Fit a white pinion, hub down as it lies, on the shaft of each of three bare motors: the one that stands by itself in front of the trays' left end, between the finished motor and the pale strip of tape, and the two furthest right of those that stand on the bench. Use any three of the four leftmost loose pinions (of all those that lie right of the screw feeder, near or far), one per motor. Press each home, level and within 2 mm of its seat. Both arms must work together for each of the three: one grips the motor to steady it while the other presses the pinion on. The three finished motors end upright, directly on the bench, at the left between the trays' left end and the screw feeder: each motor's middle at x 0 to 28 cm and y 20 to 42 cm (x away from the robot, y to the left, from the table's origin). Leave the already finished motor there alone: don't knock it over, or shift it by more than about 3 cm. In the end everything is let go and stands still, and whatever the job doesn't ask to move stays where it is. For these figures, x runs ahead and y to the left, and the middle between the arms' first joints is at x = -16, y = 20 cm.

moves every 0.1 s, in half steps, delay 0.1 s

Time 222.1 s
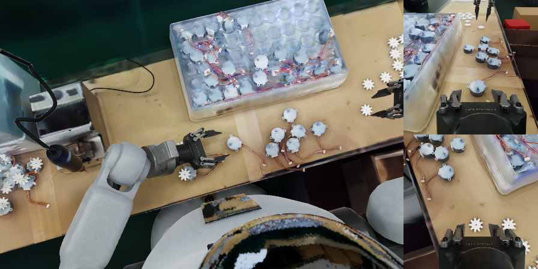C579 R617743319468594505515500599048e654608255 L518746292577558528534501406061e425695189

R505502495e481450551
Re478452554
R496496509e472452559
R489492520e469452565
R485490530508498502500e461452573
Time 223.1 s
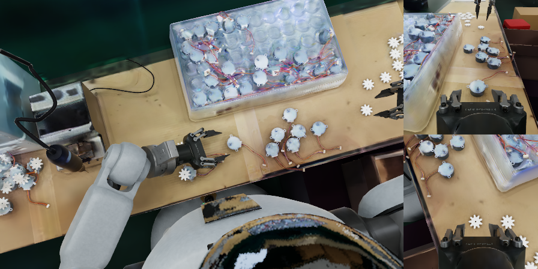C579 R620743318470595505515500599048e644591276 L518746292577558528534501406061e425695189

R483504504
R484502507
R484502507
R484502507
R491506494
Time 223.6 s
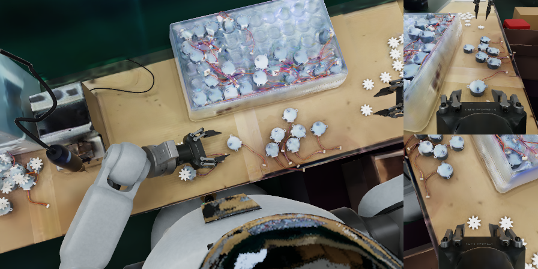C579 R619743320469595506514498599048e642590278 L518746292577558528534501406061e425695189

R496508489
R497504493
R497502497
hold
hold
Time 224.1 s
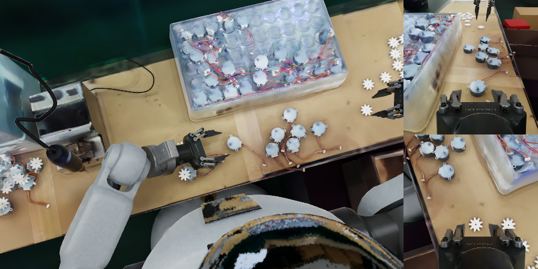C579 R618744319469595505514499599048e641590280 L518746292577558528534501406061e425696189

hold
hold
R498514500500502500500 L512508501500498500500
R494530501500504500500 L522516501500494500500
R496536499 L532522503
R503532503500504500500 L534526505
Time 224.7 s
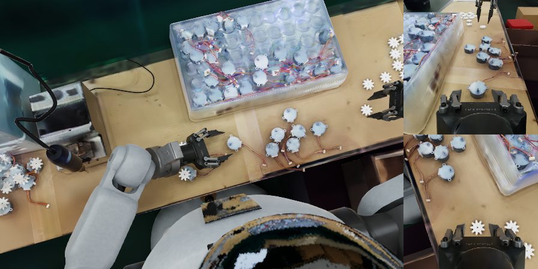C579 R616749318469595505516500599048e643594280 L522749293576558530536501407061e428697189

R507524506 L526520510
R507520504 L519514506
R507512504500500498473 L507508504
R507506504500500498473
R509502504500500500481
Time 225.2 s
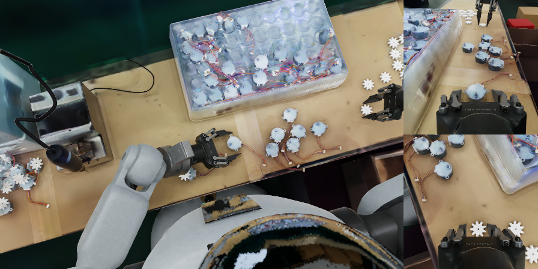C579 R616752318469595506516500599029e645599279 L525752294576558529536500407061e431699190

R510502502500502500493
R510502502500502498493
R508502502500500498493
R508488502 L500500500500500500475
R506478501 L500500500500500500475
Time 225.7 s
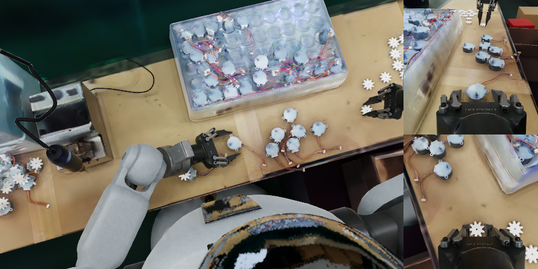C579 R617751318469595506517500599029e645598279 L526752294576558530536500407054e431699190

R500474502 L500500500500500500482
R493480496 L500500500500500500487
R493488494 L500500500500500500487
R493490494 L500500500500500500487
R493488494
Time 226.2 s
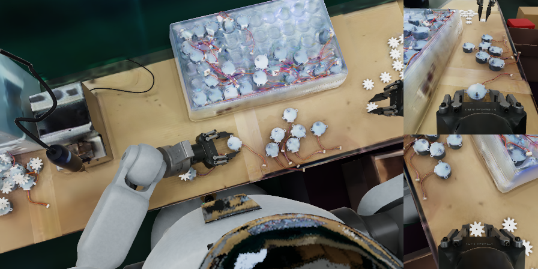C579 R618747319470595506517499599029e643593280 L526752294576558530536500407050e431699190

R495486497
R493486496
R493486496
R493490496
R493496494
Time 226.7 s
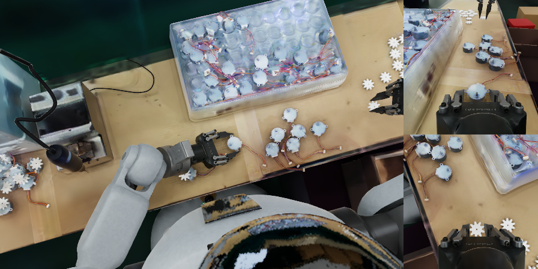C579 R618744319470595506517499599029e642590280 L526752294576558530536500407050e431699190

R493498494
R493498496
R493498496
R495500497
R497500497
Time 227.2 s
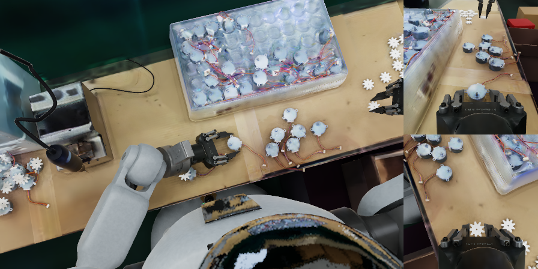C579 R617744319469595506517499599029e642591280 L526752294576558530536500407050e431699190

hold
hold
R498512498
R498524498
R500528500
R507524508
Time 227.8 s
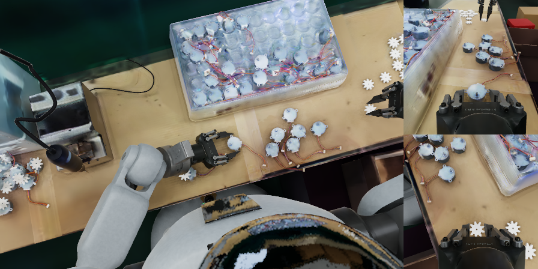C579 R616747317468595505516500599029e643593280 L526752294576558530536500407050e431699190

R508520508
R508512508
R507510508
R507512508
R507510506
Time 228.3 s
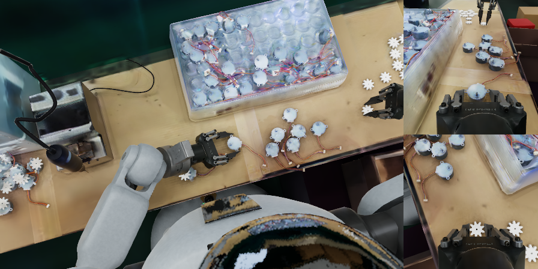C579 R616751318468595505516500599029e644597279 L526752294576558530536500407050e431699190

R509504506500502498514
R509500506500502498513
R507500506500500498509
R507500506
R507500506
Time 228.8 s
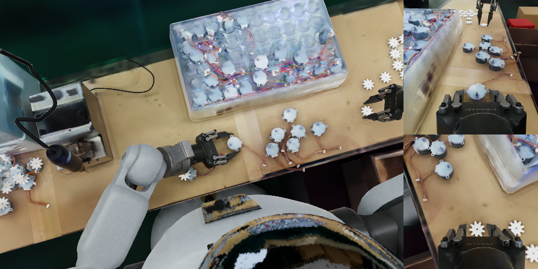C579 R616751318469595505517500599040e645598279 L526752294576558530536500407050e431699190

R505500503
R503500503
hold
hold
R506502499
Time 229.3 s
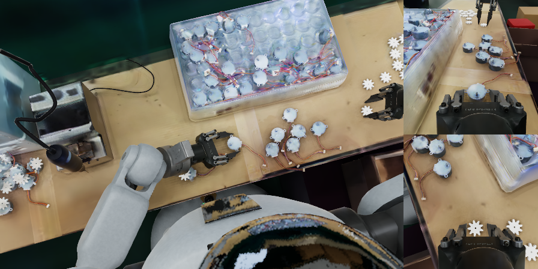C579 R617751318469595505517500599040e645598279 L526752294576558530536500407050e431699190

R511504498
R511504498
R505502497
R501502496
R499502496
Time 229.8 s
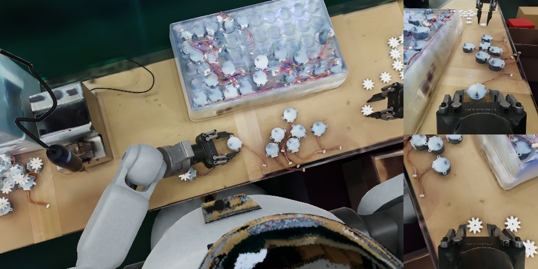C579 R619752319470595505517500599040e645599279 L526752294576558530536500407050e431699190

R499502496
R499502496
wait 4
R498502498500492502500
R495502497500482502500
R499500504502488500500
R499498506
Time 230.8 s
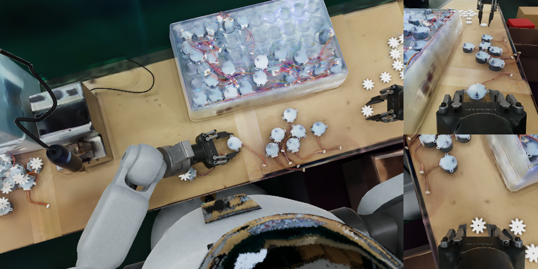C579 R618752317468595503509500600040e645600279 L526752294576558530536500407050e431699190

R501500504500500498481
R502500502500500498480
R499498504502500500486
R500498502500500500490
R500500502500500500490
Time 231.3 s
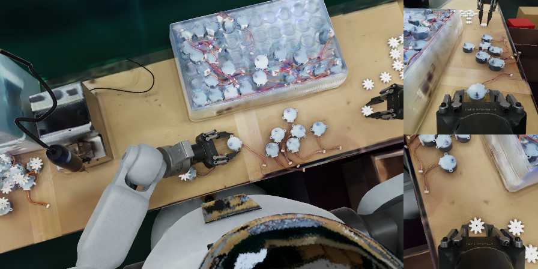C579 R618752318469595503509500600031e645599279 L526752294576558530536500407050e431699190

R497500503500500500490
R498480502
R500460500
R498458500
R497466497
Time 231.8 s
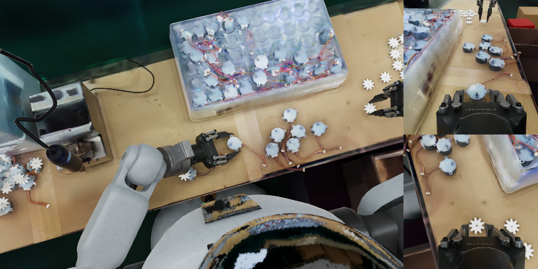C579 R619747319469595503509500600031e643594280 L526752294576558530536500407050e431699190

R497482495
R497494495
R495500495
R496500499
R496500499
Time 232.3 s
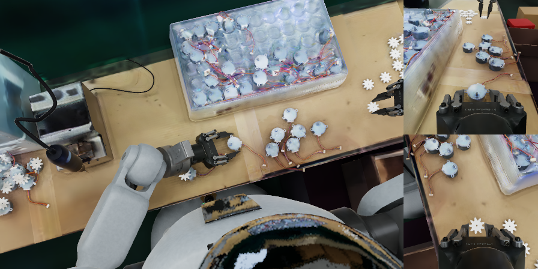C579 R619744318469595503509500600031e641590280 L526752294576558530536500407050e431699190

R496500499
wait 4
R488486497
R477472493
R460474487
R443484481500498500490
R431492477500496500490
R429496478
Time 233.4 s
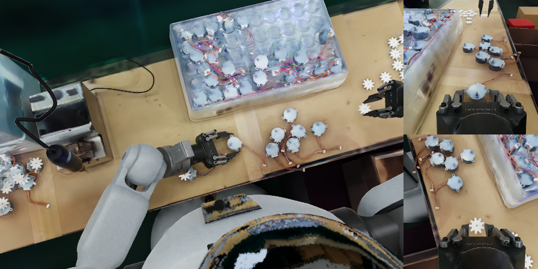C579 R606740314469595503508499600031e639585281 L526752294576558530536500407050e431699190

R427496480500494502490
R427498478500494502490
R429498478
R428498476500496502490
R427500478
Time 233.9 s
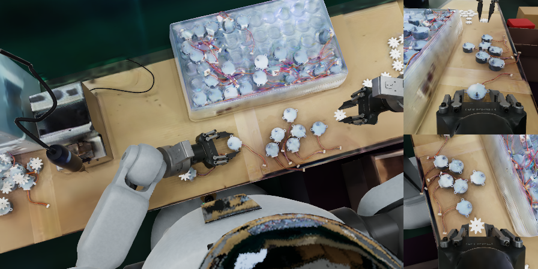C579 R590739310469595502505499600031e638586282 L526752294576558530536500407050e431699190

R429500478500496502490
R427500478500494502490
R427498478
R427498478500496502490
R428498476
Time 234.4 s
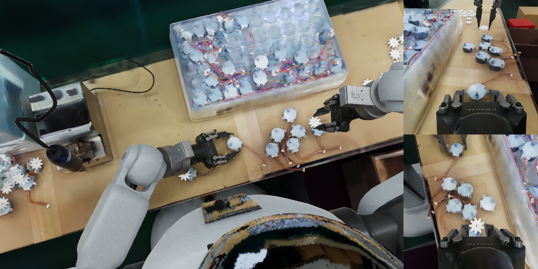C579 R573739305469595501502499600031e639592285 L526752294576558530536500407050e431699190

R427500478500496502490
R428500476
R427498478500496500490
R428498476498494500490
R428500476498494502490
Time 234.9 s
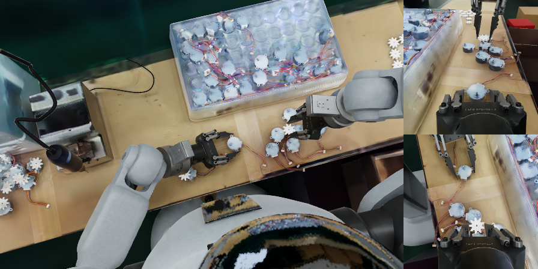C579 R555739300469595500499500600031e636599294 L526752294576558530536500407050e431699190

R431502477e444508569
R433504477500496500490e433506571
R441504481500494500490
R458504485
R467506491e453502539
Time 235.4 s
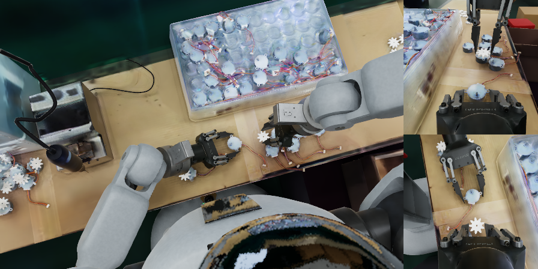C579 R539740296468595499498500600031e623602309 L526752294576558530536500407050e431699190

R469506491e448496540
R473506494
R479504495
R484504498
R490504500e467492519
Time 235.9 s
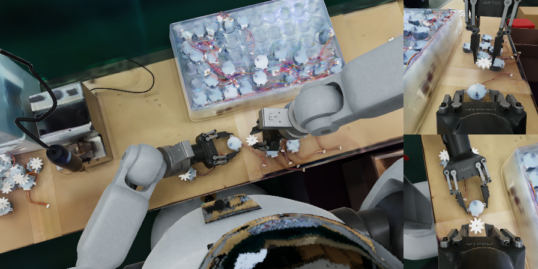C579 R533740294468595499497500600031e615603314 L526752294576558530536500407050e431699190

R491504502e463488518
R493504503
R491504502
R489504504
R493504505e475496511
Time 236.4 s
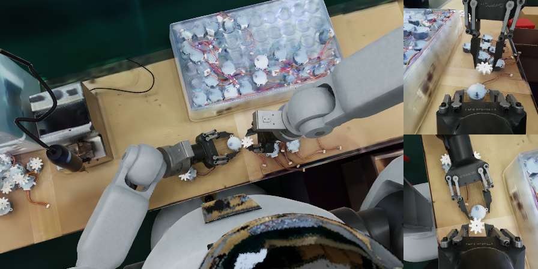C579 R530741292468595498497501600031e610602318 L526752294576558530536500407050e431699190

R498504508e480492508
R504504509
R504504509
R504504509
R504504509
R503502507
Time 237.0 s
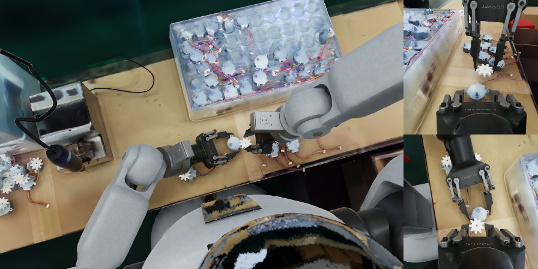C579 R530741293468595499497500600031e607602319 L526752294576558530536500407050e431699190

R501502504
hold
hold
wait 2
R484502500
R469504499
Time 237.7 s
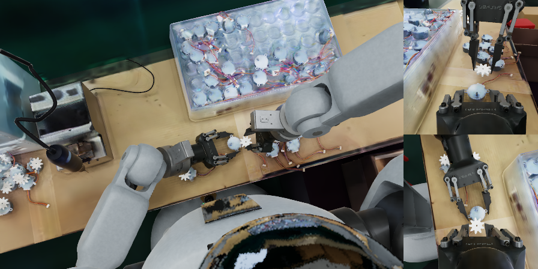C579 R528742293469595499497500600031e605602320 L526752294576558530536500407050e431699190

R465502500
R478500499e470500514
R484504500e469498512
R485506501
R486508499
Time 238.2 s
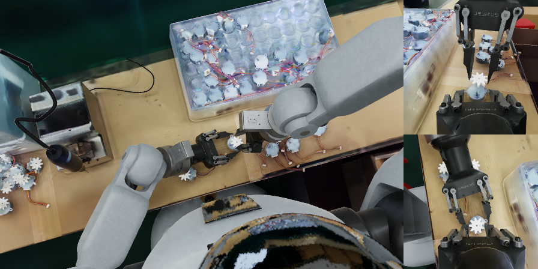C579 R523743294469595499497500600031e600603323 L526752294576558530536500407050e431699190

R484506498
R486504499
R490502500
R492504500
R492508500e480502508
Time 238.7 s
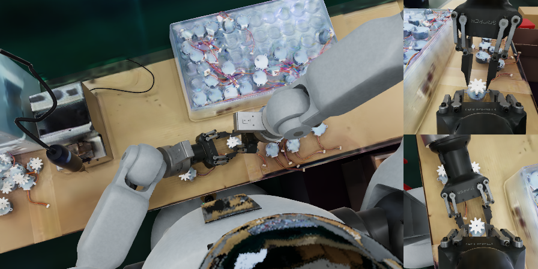C579 R521744293468595499497500600031e597605324 L526752294576558530536500407050e431699190

R494504501e482500506
hold
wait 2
R500502498
R501504496
R501508496
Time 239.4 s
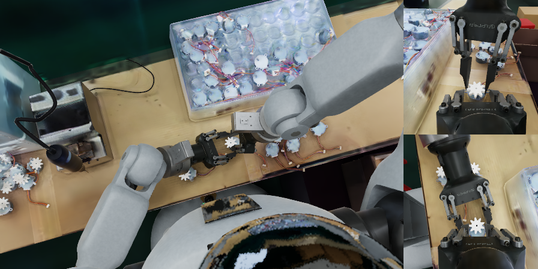C579 R520745293468595499497500600031e595605325 L526752294576558530536500407050e431699190

R500508498
R500508500
R500508500
R500508498
R500508500
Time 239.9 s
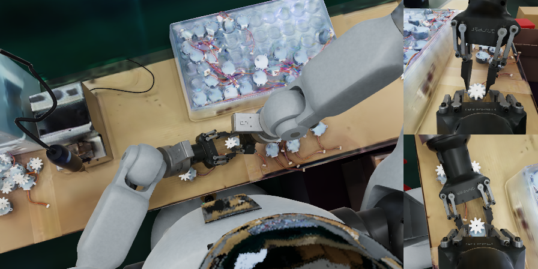C579 R520746293468595499497500600031e594606325 L526752294576558530536500407050e431699190

R500506500
hold
hold
hold
R498500500500500500514
R498500500500500500511
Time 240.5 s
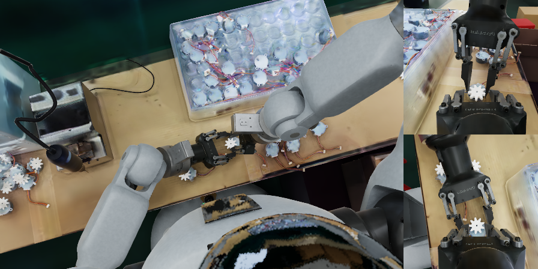C579 R520747293468595499497500600037e594607325 L526752294576558530536500407050e431699190

R500500500500500500507
hold
R500480498
R502462498
R520452500500492500500
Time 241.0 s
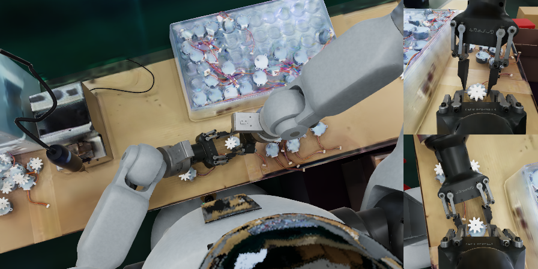C579 R521743294469595499496500600041e597602323 L526752294576558530536501407050e431699190

R539452500500484500500
R557472509500478500500 L496482501500498500490
R565490510500474500500 L492466500500496500490
R573500514500476498500 L487444501500492498490
R571502520500476498500 L485434503500490498490
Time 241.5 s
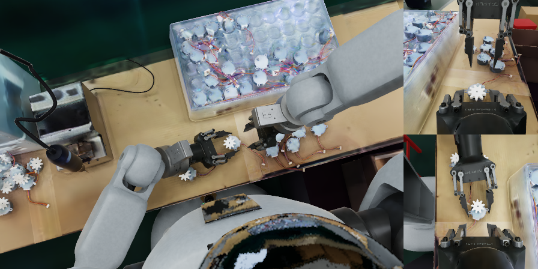C579 R536738295469595491473500596041e603591317 L523745294574558532540499408050e431697186

R571502520500476498500 L466446505502482498490
R571500522502476498500 L448462505502474498490
R571500522502474500506 L437486498500470500490e528474420
R571502522500474500506 L436490502502468500490e540474421
R573502522500476498505 L436494504500466498490
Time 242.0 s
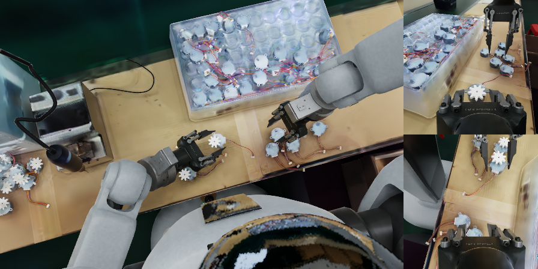C579 R553738299472595484449500586046e606584312 L508740295564558550562500421050e435691172

R571502522502476498500 L436494504500466498490
R571502520502474498500 L434494504500466500490
R571502520500474498500 L436494502500466500490
R571504522500474498500 L434494504502466500490
R571506522502474498500 L436494504502466498490
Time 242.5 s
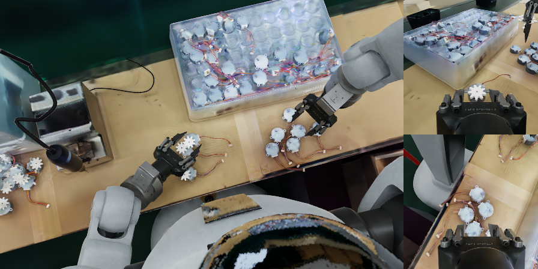C579 R571739303477595477429500570047e607581310 L491740295545558567583500444050e445683157

R569506519500476498500 L434496504500466498490
R566508519500478500500 L434496502500468500490
R548508517502484500500 L432496503502468500490
R533506509500490498500 L432494503502466498490e524478477
R516502503 L442514502500470500490e505484485
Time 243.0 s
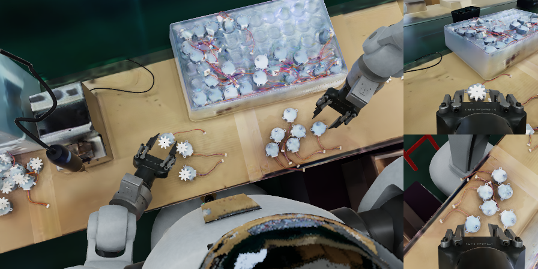C579 R583741306482595474418500558047e607581310 L473740296523558578596500471050e455678149

R506500501 L459528501500480500490
L480526500500488498490
L488528497e479500502
L496528499e462502506
L500528498
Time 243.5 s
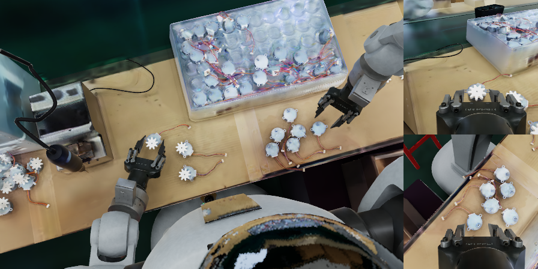C579 R583741307482595474418500558047e607582310 L469746296517558580598500479050e453677148

L502522500
L500518502
L500512502e476502507
L500510502e470500506
L500510500
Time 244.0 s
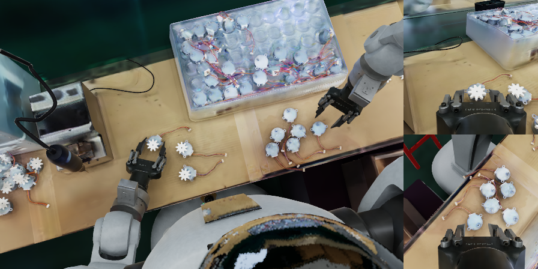C579 R583741307482595474418500558047e607582310 L469750296517558580598500479050e450678150

L502512500
L500512500
L500506502
Le489500504
Le489500502
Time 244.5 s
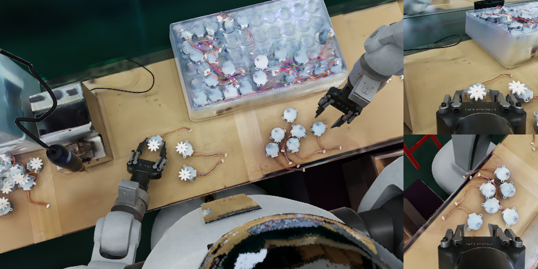C579 R583741307482595474418500557047e607582310 L469751296518557580598500479050e448678150

hold
hold
hold
R499516494 L500502498498500500514
R498532489500502502500 L500502498498500500513
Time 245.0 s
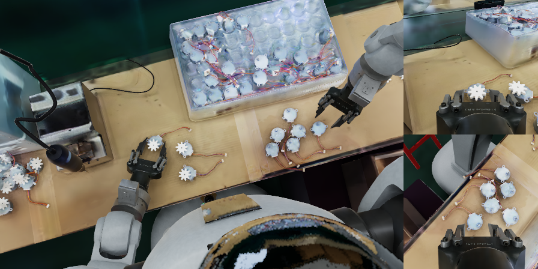C579 R584742306483595474418500557047e608583311 L469752296518558580598500479052e447678150

R495542487 L500500500500500500510
R495544493502504500500
R495536497
R494526499 Le487498501
R497514505500500500476 Le487498501
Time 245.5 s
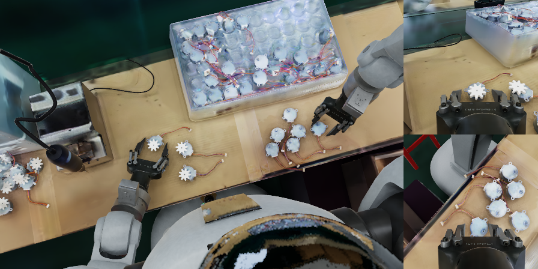C579 R583751303482595474419500559043e608590314 L469752296517558580598500479061e447678150

R499506506500500500476
R499502506502500500483
R499502506502500500487
R499502506502500500487
R499502506502500500487
R499494506 L497492487
R499486506 L493484476
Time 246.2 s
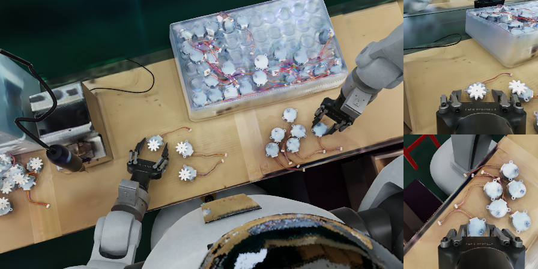C579 R583751304482595475419500558036e608590314 L469751295518558580598500478061e445676149

R498474502 L491468465
R498466491 L491454465
R498466491 L492448472
R498468491 L493446478
R498476491 L495458485
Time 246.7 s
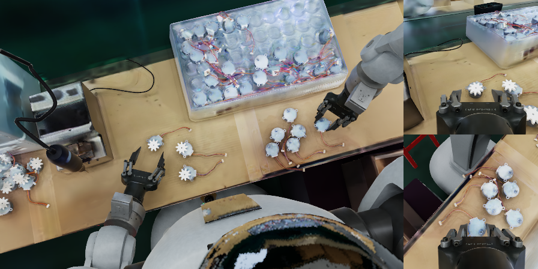C579 R583744305482595476419499558036e608585312 L467741287518558580598500479061e444667143

R497484493 L498472489
R498492491 L499488496
R498496491
R498498491
R497498493
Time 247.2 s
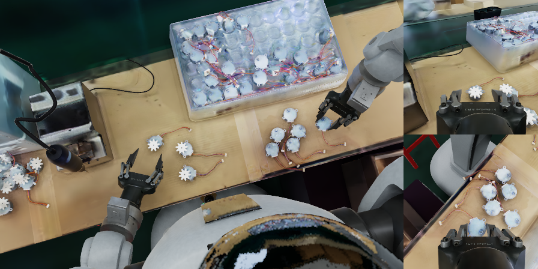C579 R583742305482595476419499558036e608582310 L467738286518558580598500479061e444663141

R497498493
R499498494
hold
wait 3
R485494501500512500490
R471488500500522500490
